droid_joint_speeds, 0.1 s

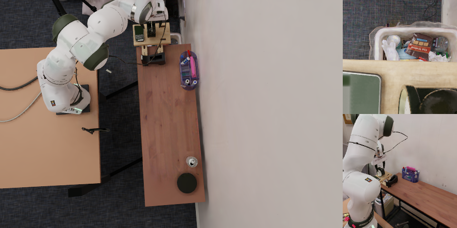R joints 12 31 31 -112 -29 137 16, 470 396 133, 1 1 -100, 100 -2 1, 87. Camera 510 -334 1456, 2 14 -99, 100 -9 1

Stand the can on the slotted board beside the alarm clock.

[-0.20, -0.55, 0.23, 0.01, 0.48, -0.45, -0.23, 0.00]
